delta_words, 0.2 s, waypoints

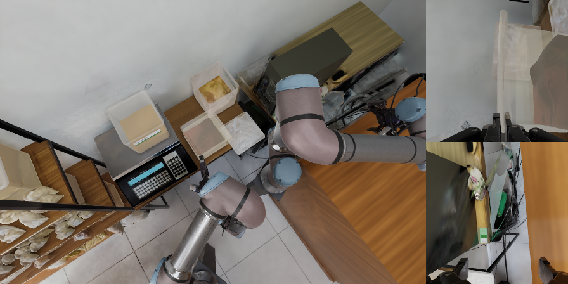R 655 890 372, -27 91 31, 41 40 -82, 88. L -57 1097 250, -21 3 98, 6 100 -1, 8. Camera 1268, 0 96 29, 100 0 0

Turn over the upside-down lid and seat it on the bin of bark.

R right 0 L left 1 down 4 tipnear 1 tipleft 2 close 8
